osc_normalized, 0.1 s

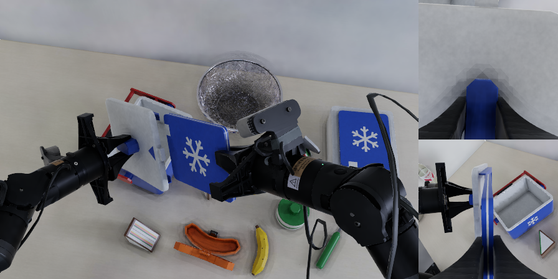R 265 14 416, 39 71 -58, 66 -66 -36, 8. L 323 209 274, 74 -44 -51, 64 24 73, 24. Camera 8 -3 963, 45 7 -89, 16 -99 0

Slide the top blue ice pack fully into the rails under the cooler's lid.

[-0.013, 0.017, 0.009, 0.000, 0.000, 0.000, 1.00, 0.000, 0.000, 0.000, 0.000, 0.000, 0.000, 0.99]
